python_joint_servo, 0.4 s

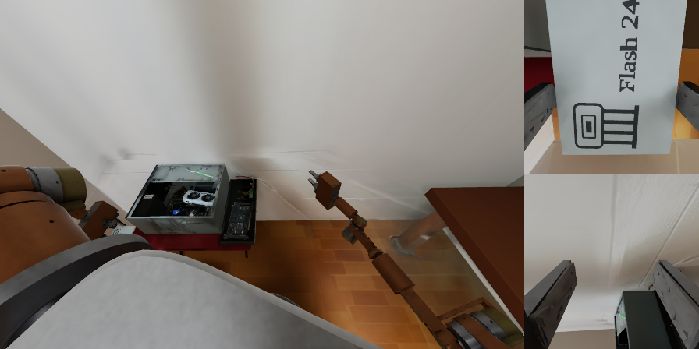R joints 135 -95 -118 -48 137 14 -29, 705 40 277, 64 76 -10, -4 -10 -99, 44. L joints 123 63 -112 -83 -67 61 94, 165 815 144, 8 -19 -98, -93 -37 0, 68. Base. Head 23 49. Camera 114 22 919, 60 28 -75, 38 -92 -4
right.servo_j([2.348, -1.667, -2.061, -0.833, 2.393, 0.249, -0.503])
right.gripper.move(0.044)
left.servo_j([2.151, 1.106, -1.957, -1.455, -1.173, 1.073, 1.646])
left.gripper.move(0.068)
base.move(0.000, 0.000, 0.000)
head.move(0.397, 0.852)

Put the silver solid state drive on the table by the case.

left.servo_j([2.108, 1.123, -1.933, -1.397, -1.156, 1.054, 1.670])
left.gripper.move(0.062)
head.move(0.398, 0.851)
